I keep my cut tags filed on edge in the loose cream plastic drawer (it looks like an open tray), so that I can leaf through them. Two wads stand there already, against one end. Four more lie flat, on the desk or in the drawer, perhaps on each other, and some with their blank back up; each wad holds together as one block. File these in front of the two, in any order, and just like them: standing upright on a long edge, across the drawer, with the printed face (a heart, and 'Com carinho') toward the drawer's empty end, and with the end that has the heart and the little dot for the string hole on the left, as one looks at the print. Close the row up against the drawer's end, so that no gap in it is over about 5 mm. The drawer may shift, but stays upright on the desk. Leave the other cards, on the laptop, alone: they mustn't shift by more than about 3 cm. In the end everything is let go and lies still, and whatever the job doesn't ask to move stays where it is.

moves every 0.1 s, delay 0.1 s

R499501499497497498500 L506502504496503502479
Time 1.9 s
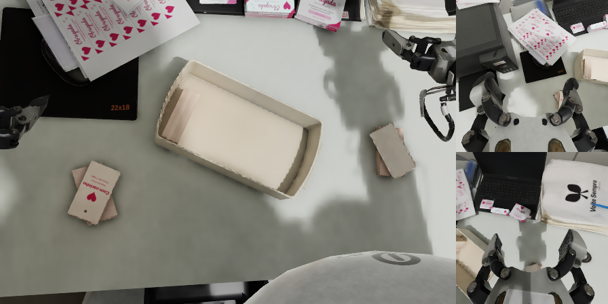C574 R612666334482558579598500522120e638659215 L465661300515559580598503479120e479648182

R499501498493495496500 L512503509492505504479
R499499499488490492495 L524504519487510508466
R497499498484485489495 L533506525483515510477
R499497500484483489494 L538504528482518510466e441486571
R498497500484483490500e555464550 L536504529481518510477e445476579
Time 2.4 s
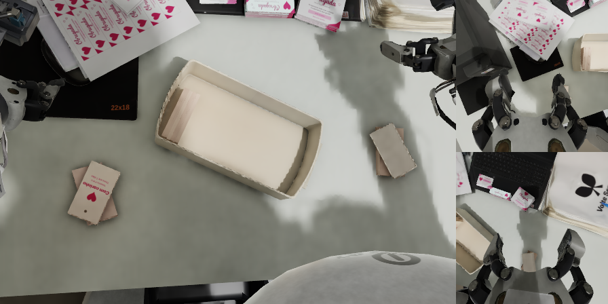C574 R610669331477578558590494543115e647653229 L478665309520579557591506460071e463644202

R499498500484482491500e576441551 L533506527480519510466
R507500499484481488500 L534505529481519508476
R506499499483482490500 L526503525480516510487e467429586
R502497499483482491500e525434547 L523500521480514511500e487424585
R502493500483488489500 L517493513479509515500e502418579
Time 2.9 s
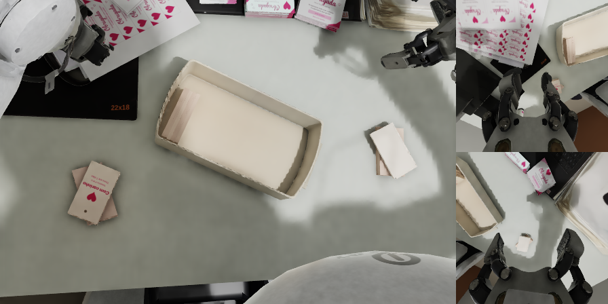C574 R607670327475595520569503573113e666626255 L496669319522596517574495433037e445620240

R499488500483492487500 L512486508478504518500e518410576
R495483500483496484500 L509481502478501522500e535400570
R493481501483498481500e465412551 L507478501478500524500e554398564
R493480500484498480500e449413546 L513477496485494518500e548424543
R496479500484499478500e434419537 L520478493492488512500e534452523
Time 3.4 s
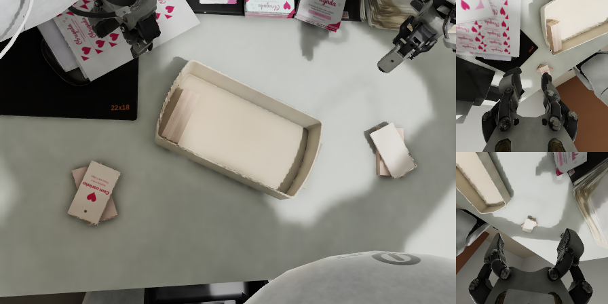C574 R601665323498599484564513576113e660594276 L507663316501598481575487435037e451590266

R507494492491487486500 L525490490505486498500
R515511483496476495500 L527502485512486486500
R520528470499471504500 L526504480513486482500
R521534468502468510500e534497480 L528505479512486482500e465510471
R524536465502467511500e538498475 L529505478511487481500e469515470
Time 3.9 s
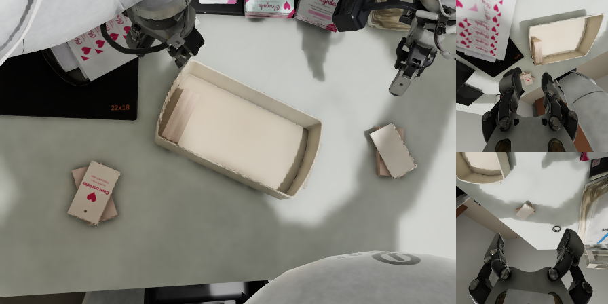C574 R608672314511598483527514595113e655580278 L521662311523597502587480455037e447584262

R525533467504467509500 L527505478511487480500
R523535465505468508500 L527506477510487479500
R522537464505467508500 L528506476509487479500
R519542466503471507500 L527506477507488480500
R517546469503475505500 L525506478506490480500
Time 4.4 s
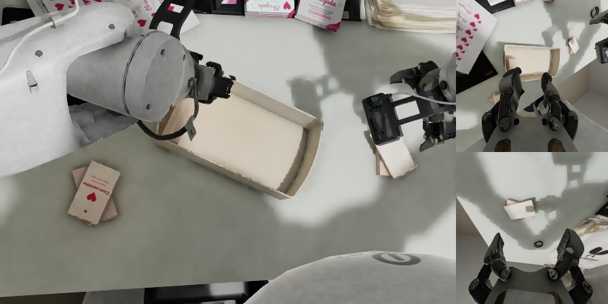C574 R620690300503600498466503594113e672585266 L536663303552579531585456470037e436593247

R511536477501485503500 L517506483504493485500
R506526483499494502500 L510506486501496491500
R502512495 L505503493500498496500
R502504497 L502502496
hold
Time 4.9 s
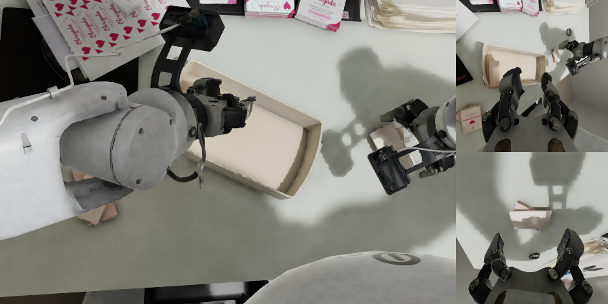C574 R623701294500600500452500588113e677592260 L541665299561569539579445473037e434598242

hold
hold
R500507498500502500500
R500515496500504500500
R500521496
R500523497
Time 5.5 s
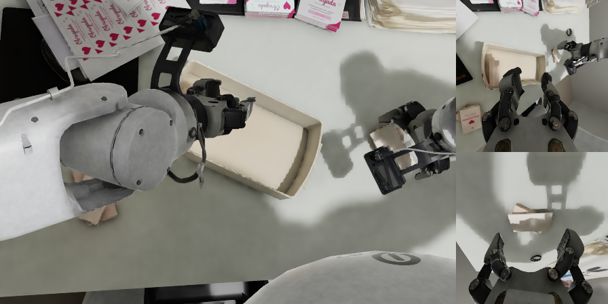C574 R623706294499600500455499589113e676593261 L541665298561569539579445473037e434598242

R500517498
R501512497
R500506499500500500460
R500503499500500499460
R499501500500500500471
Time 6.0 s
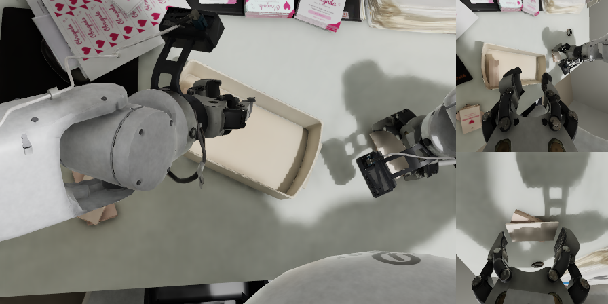C574 R623711293500600500455500589094e675596263 L541665298561569539579445473037e434598242

R499501499499500500485
R500501499499500500485
R500501499500499500485
hold
R500501498
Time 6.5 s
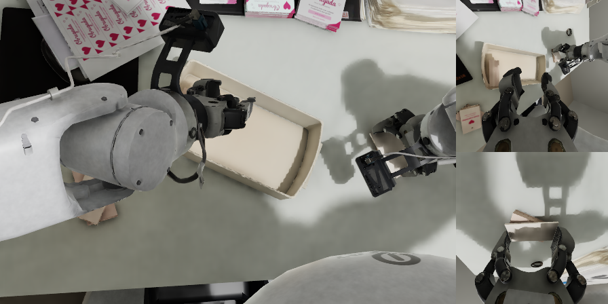C574 R623711294500600501455500589088e674596263 L542665298561569539579445473037e434598242

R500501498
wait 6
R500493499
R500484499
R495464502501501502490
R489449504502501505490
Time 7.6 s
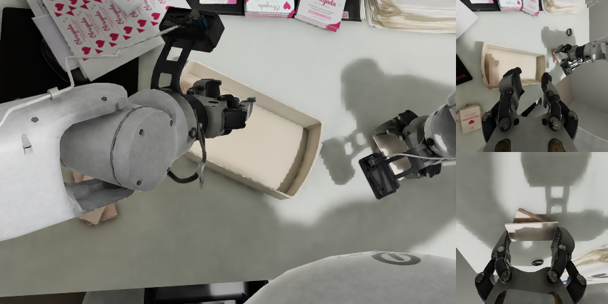C574 R623705292500600499456501590088e677594260 L542665298561569539579445473037e434598242

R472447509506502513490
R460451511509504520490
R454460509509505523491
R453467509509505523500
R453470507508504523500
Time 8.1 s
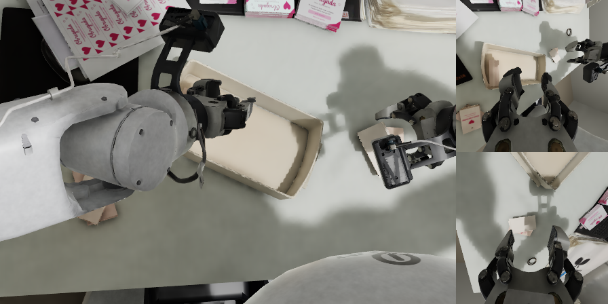C574 R605684294470595509464480591072e683590250 L542665298561569539579445473037e434598242

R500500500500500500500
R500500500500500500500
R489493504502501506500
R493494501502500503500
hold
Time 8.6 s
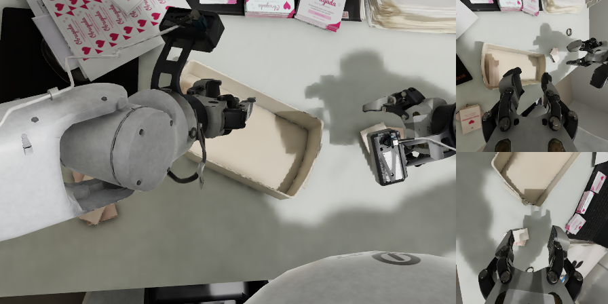C574 R598680295458590513470472591072e684591247 L542665298561569539579445473037e434599242

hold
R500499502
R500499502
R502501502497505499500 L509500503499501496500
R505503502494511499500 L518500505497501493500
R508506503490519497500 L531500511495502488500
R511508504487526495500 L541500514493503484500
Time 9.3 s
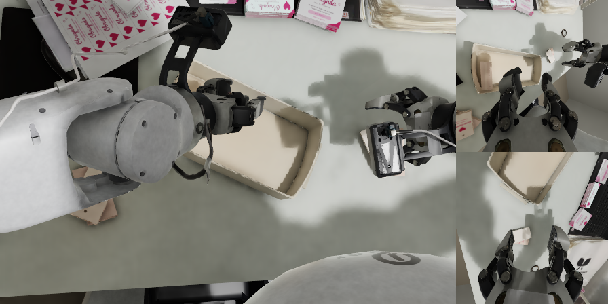C574 R600681296463592512486481597072e683591249 L550665300570563534572435474037e436602245

R512509504487529494500 L531501512495502488500
R512509504488529494500 L519502509497501492500e511517507
R512510504489529494500 L508501505498500496500e505511501
R512509504490530494500e494508511 L501501503
R512509503490530494500e494510510
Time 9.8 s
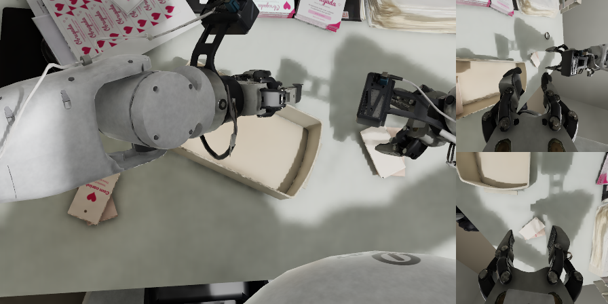C574 R607686298480598508540501592072e680591256 L559665303578555529561425476037e441608250

R511510503491531494500
R511510504493531493500
R511510503493530492500
R510516503495528493500
R509523504496527493500e491517511
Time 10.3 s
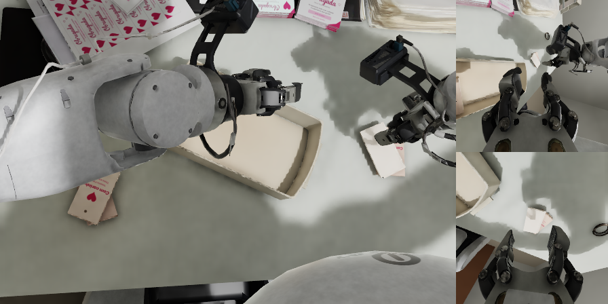C574 R614692300496600503584502554072e676595261 L559665304578555529562425477037e441608250

R505524500497516496500e493518507
R500521499499504499500
R499512499
R499504500
hold
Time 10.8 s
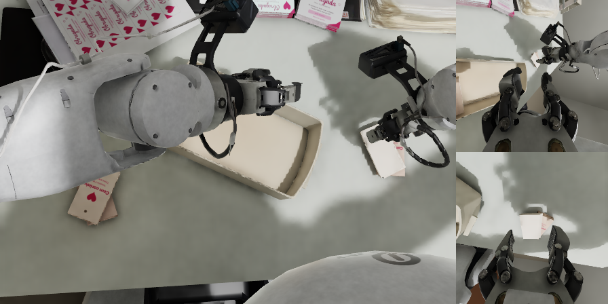C574 R615700300500600501591499542072e673600264 L559665304578555529562425477037e441608250

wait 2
R499508500
R499516500499500500500
R500521498
R500523498
R499518497
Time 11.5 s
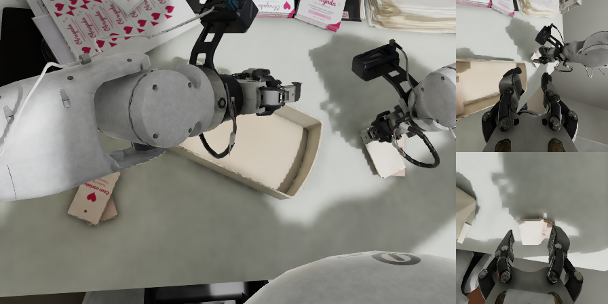C574 R615707301500600501591499542072e672602265 L559665304578555529562425477037e441608250

R499511497
R499505499499500501460
R499502499499500501460
R499501500500500500472
R499500500500500500485
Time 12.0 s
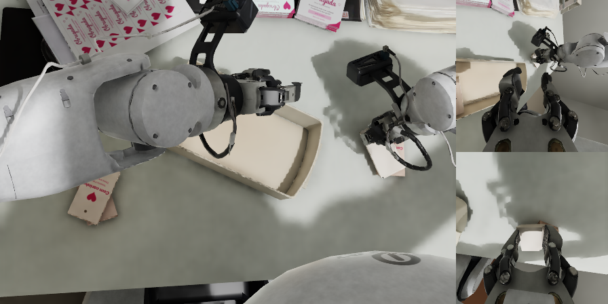C574 R615710300500600500591500542047e671604265 L559665304578555529562425477037e441608250

R499500500500500500485
R500500500500500500485
hold
R500492500
R500484500
R497465503501501502490
R495450505502501504490
R486442512505503510490
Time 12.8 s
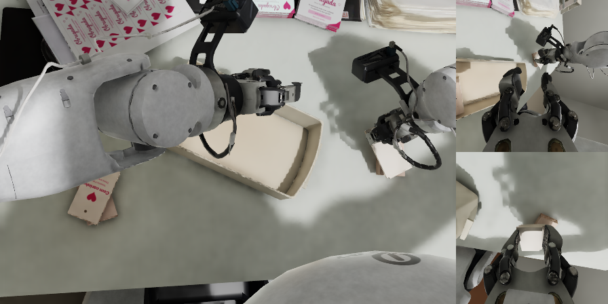C574 R613698300498600499591502542047e674601262 L559665304578555529562425477037e441608250

R478441515507505515490
R472444517508506519490e517497475
R469447518509507521490e514502476
R468450517508507522490
R468450517507506523490
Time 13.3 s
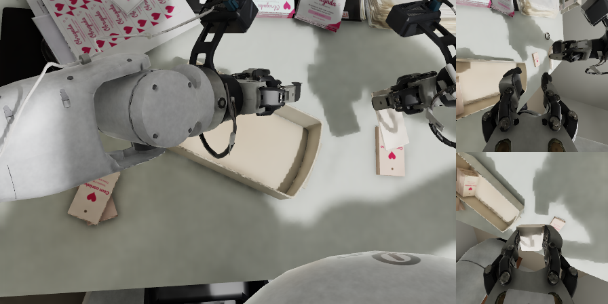C574 R598670307464593513589530534047e681597253 L559665304578555529562425477037e441608250

R470452517506506522490
R472454516505506521490
R480467510504504515490
R489480507503502509490
R495491502501501504490
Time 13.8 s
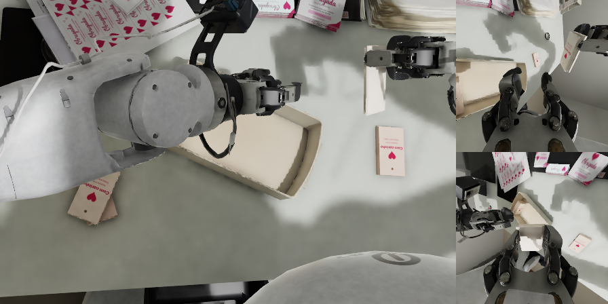C574 R585651313439576523578555530047e684597249 L559665304578555529562425477037e441608250

R499497501
hold
hold
R497501497504495499490 L498500500499501502500
R493502494509490498490 L496499499497503503500
R486505487516481496490 L492496501496505504500
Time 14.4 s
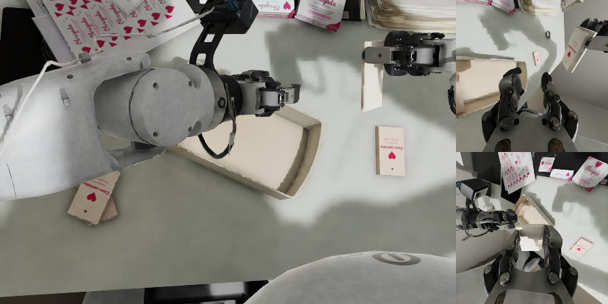C574 R583651313437574524576552539047e684597249 L558665303578557526563425477037e441607251

R481507483522474494490 L489495503494506506500
R479508481524472494490 L488495505494506507500
R478507481524472494490 L488494505494507507500
R478508480524472494490 L489494503494507507500
R477507480525472494490 L489494504494507507500
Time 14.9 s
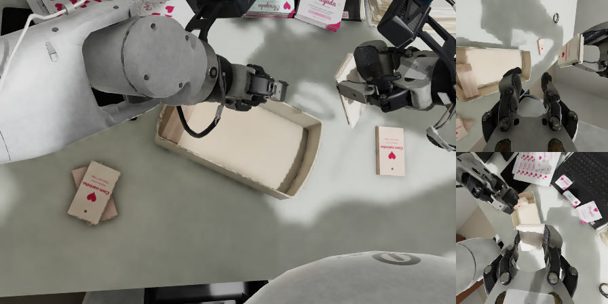C574 R574653306433570525551520583047e683598249 L553664302573567510568429479037e442602254

R477508480526473494490 L489494503493507507500
R477508480526474494490e496511505 L489495503493507507500
R477508479526474494490e495513506 L489495503494507507500
R477507479526474494490 L489496503494507507500
R477507480527474494490 L488496503493507507500
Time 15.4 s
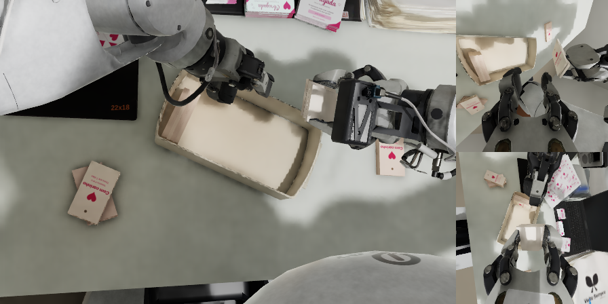C574 R562657296428564525500464593047e680602253 L546661302564576488573436478037e446597260

R477507480527475494490 L489496503493507506500
R478508479527476494490 L489495503493507506500e513497512
R477508479528476494490 L489495502493507507500
R477509480526477494490 L490495503494507507500
R476510481525478494490 L490496503495507506500
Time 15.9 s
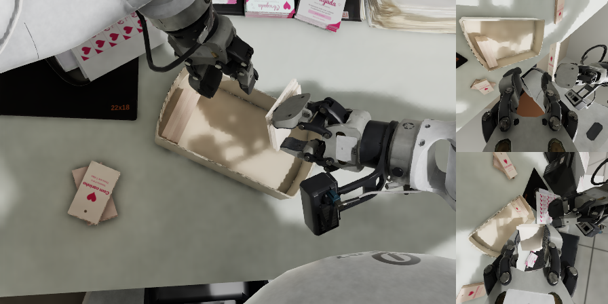C574 R551660287423558525460425553047e676606259 L539659302552580469577441477037e452594266

R479511490515487496490e486515514 L493498502496505505500
R482513498505495499490e485516512 L496499502498503503500
R490507503 Le505490504
R497503501 Le502491502
hold
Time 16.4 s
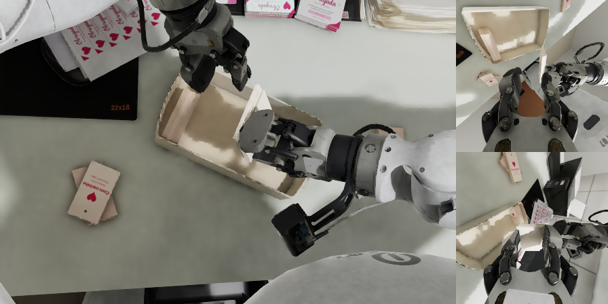C574 R544664285421557523453420537047e670610264 L537658303547580463579443475037e455591269

hold
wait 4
R494505503
R487509505
R485511504 L506511495
R486510504 L512523489499500499500
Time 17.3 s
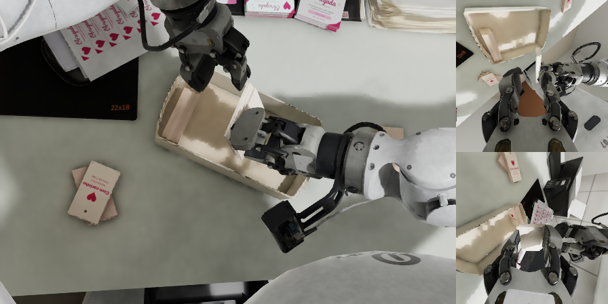C574 R540667286421557524453420536047e667612266 L538659303547581465579444475037e456591270

R493506502 L512526485
R498502501 L510522487e505504503
L507512492500501500464e504499503
L503506495500501501464
L501501498500500500477
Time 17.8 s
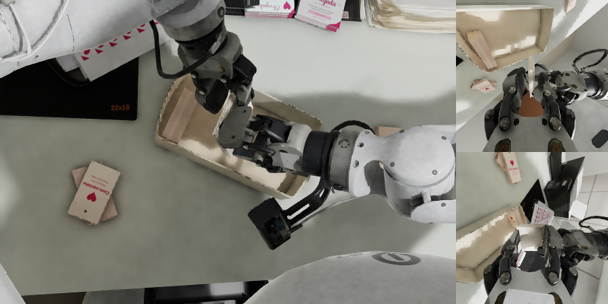C574 R538669287421557524453420536047e665614268 L542668299547580463579443476011e458593271

L501500498500500500491
R500499499500500500519 L501500498500500500491
R501499499500500500519 L501500498500500499491
R501499500500500500515
hold
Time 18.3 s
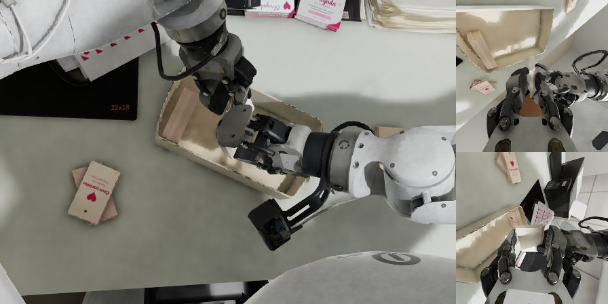C574 R538669286421557523453420536064e665613268 L542668298547580464578443476011e458593271

hold
hold
R505496499 L497494503500501500491
R510492497 L493488506
R524485494 L494493507509511498491
R536480492 L497501503516521496491
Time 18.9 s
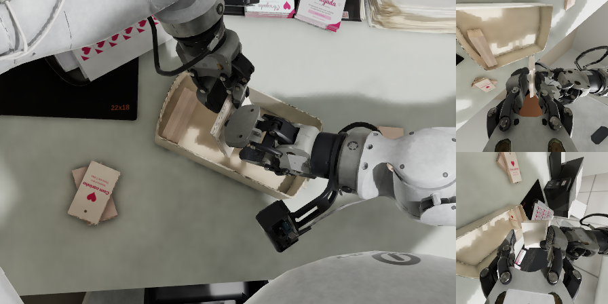C574 R543665285421557523453420537065e670610262 L540666300546581464575443467011e458592271

R548485495 L500504498518527496491
R554492498 L500505497519530496491
R556497501 L500505497519531496491
R554497502 L499506497518531496491
R540498502 L500506497516532497491
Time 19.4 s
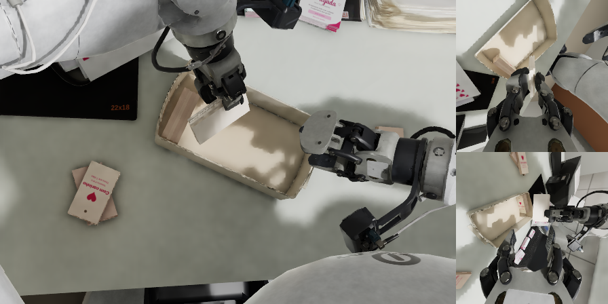C574 R569660284421557522453420536065e686600242 L540669299534590473539460417011e458590271

R526499502 L500506497516533498491
R511499501 L501505498515534499491
R504500501 L500505497514534500491
L500506497513534500491
L500506497512534500491e503509501
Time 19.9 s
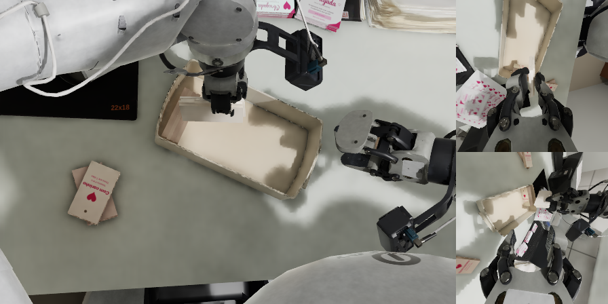C574 R575660284421557523453420536065e689597232 L539672299520596481479486403011e461589273

L500506497511534501491e505511502
L502506495510535501491
L502506495508535502491
L502506495507535503491
L492505501510539507491e542429511
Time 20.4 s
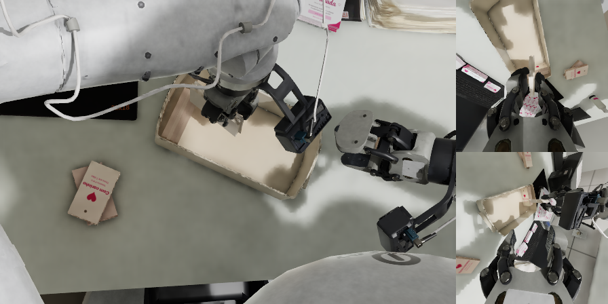C574 R575660284421557523453420536065e689597231 L541675297511599489428501431011e467584275

L489505501509542509491e539447506
L490506500507541509491e533467504
L493506498506538509491
L496506497504536508491
L498505497502536508491
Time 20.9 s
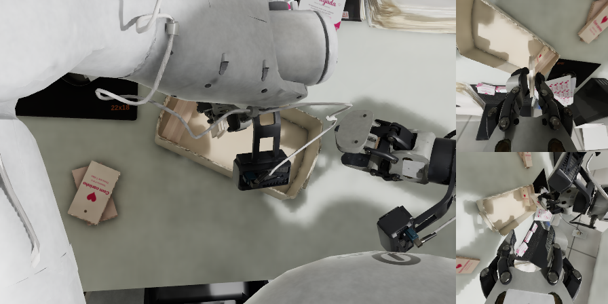C574 R575660285421557523453420536065e689597231 L538679296494600500400494495011e484565278

L497505499502534509491e546472495
L497505499502532509491e548473492
L495510502502520507491
L496515502501508504491
L498511501500503502491
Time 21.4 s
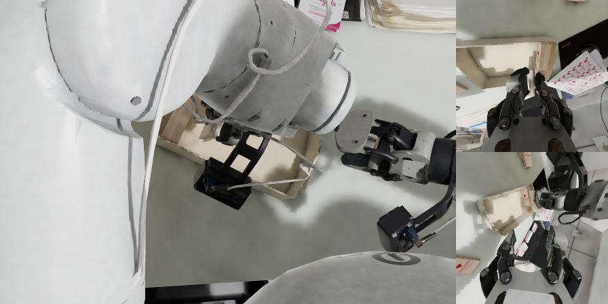C574 R575660285421557523453420536065e689597231 L538683296484598507409482538011e499558278

L499504500
hold
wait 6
L496505502
L492510504
L491520504
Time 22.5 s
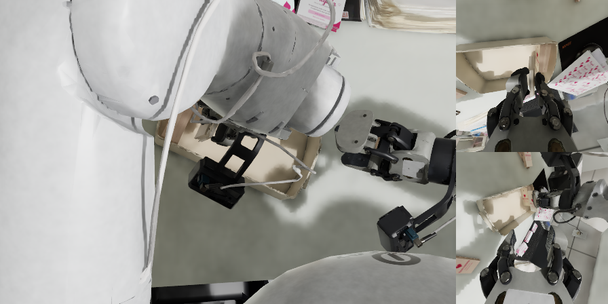C574 R575660285421557523453420536065e689597231 L536686296483598507410482539011e501561279

L493528503
L494530501500500500504
L494529501e507519504
L494522501500500500490e506514503
L494516501
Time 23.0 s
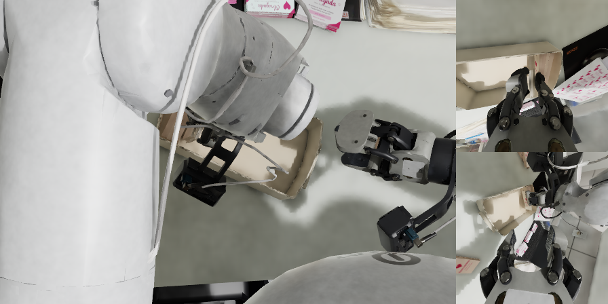C574 R575660285421557523453420536065e689597231 L533699298483598508410482539011e502569281

L495510501499500500504
L495507502
L496505502500499500490
L497504501
L499502500500499500514
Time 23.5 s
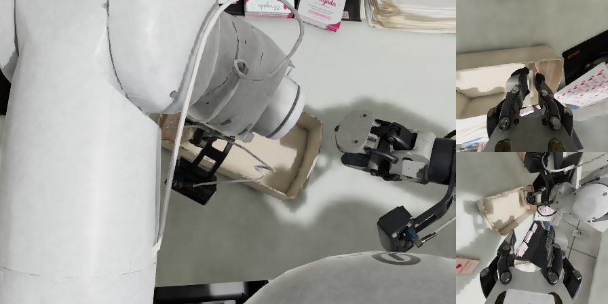C574 R575660285421557523453420536065e689597231 L531703298484598507410482539011e502572282

L500501500500500500507
hold
hold
hold
hold
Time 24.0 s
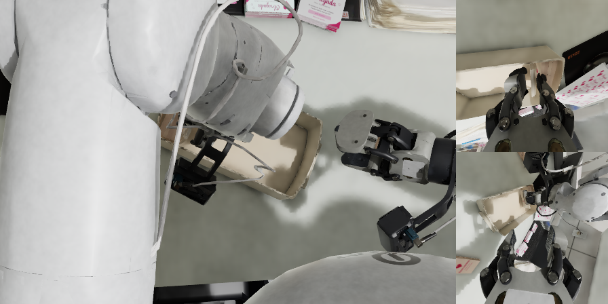C574 R575660285421557523453420536065e689597231 L531703298484598507410482539018e502572282

R506505501495503497512 L500497500
R513510502491505495512 L499493500
R524518506486510491519 L498491500
R533525508480515487513 L497491501
R535526509480517486518 L496489502
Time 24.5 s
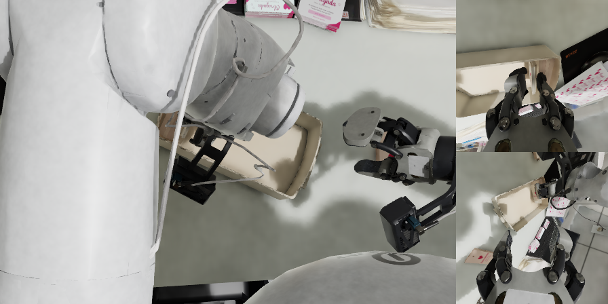C574 R583667285431569521450434556084e689597232 L530701299483598507410482539017e501570281

R534526509481517485513 L495487503
R535526508482518485519 L497477502
R535526509483519485513 L500468500
R535527508485520484508 L517460499498496490500
R534527508486520483500 L531456497496493481500
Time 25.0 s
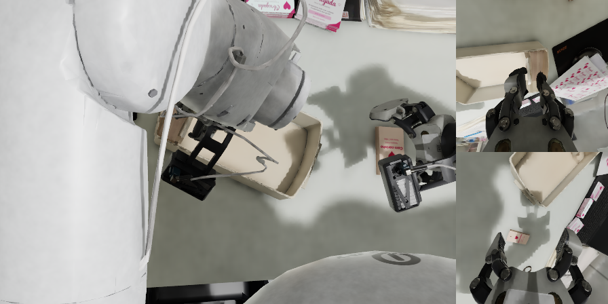C574 R604683290464593511465475591110e687598240 L532688298488599505408487538017e495561278

R534527506487521483500 L535453498495492478506
R535527507489521482500 L535453497494493478506
R532533506491520483500 L534455497494493480510
R529538505492518485500 L532458497493493481507
R516534500494510491500e489518514 L524469498495495486511e476502494
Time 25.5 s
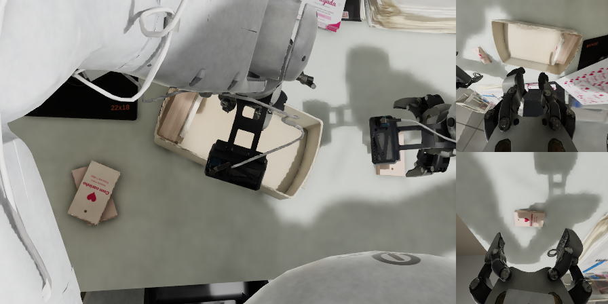C574 R622698295497600502500498600111e682601250 L549666297526596495407526524028e480553273

R504526498498503497500e493516506 L515480499497497491508e483504497
R498514497 L508491497498499496505
R499505497 L502497498
R498501499
R498501499
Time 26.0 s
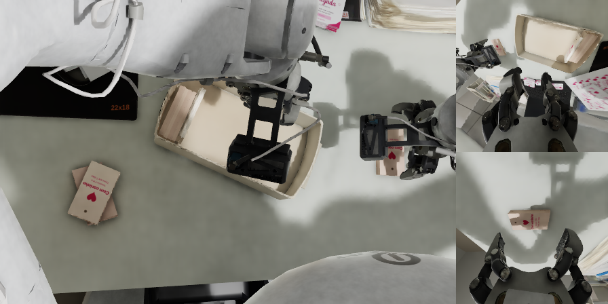C574 R623705295500600500502500600111e680606253 L553661297533594494408534521036e475554272

R498500499
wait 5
R499507497
R498514495
R499521495
R501524497
R502518498
R502512499
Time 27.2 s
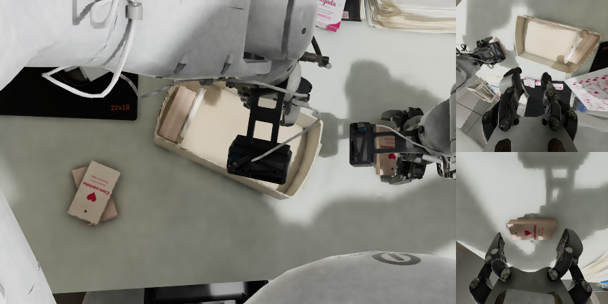C574 R623713293500600500502500600111e678608255 L553661297533594494408534521036e475554272

R501506501500499499461
R501503500499499499461
R501501500500500500473
R501501500500500500482
R501501499500500500482
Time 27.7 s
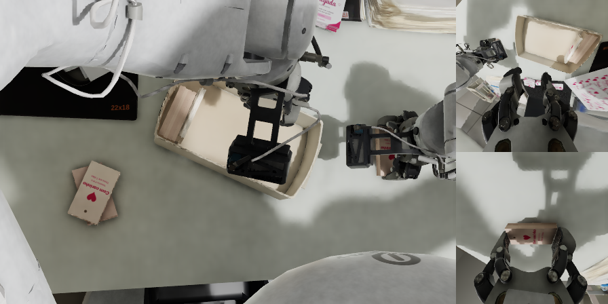C574 R622715293500600500501500600091e678608255 L553661297533594494408534521036e475554272

R501501499500500500481
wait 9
R501492499
R501483499
R496462502501501502490
R491446504502501505490
R475447507505502514490
R462454507507504522490
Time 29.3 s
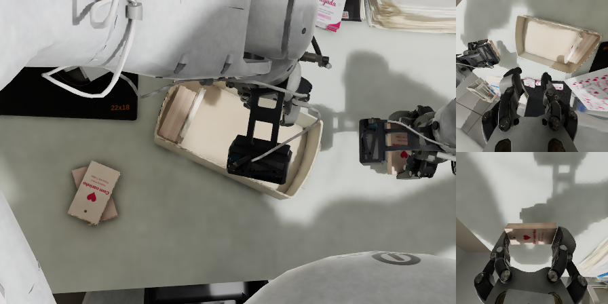C574 R617697293490600501503499600091e681604250 L553661297533594494408534521036e475554272

R458467505506504525490
R458477505506504525490
R458484503505504524490
R458486501504504525490
R458486502504504525490
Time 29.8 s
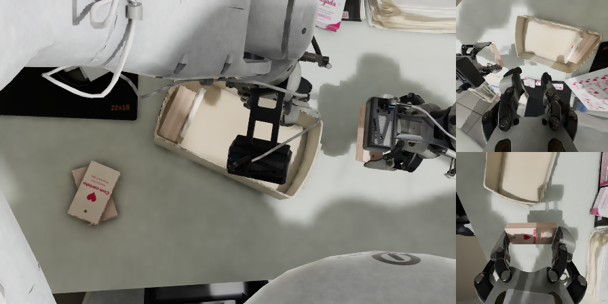C574 R593684294446583511512494599091e685602243 L553661297533594494408534521036e475554272

R459486501504504524490
R458487501503503525490e497516500
R457488500502502525490e494520504
R459489500502502524490
R460489500502501523490
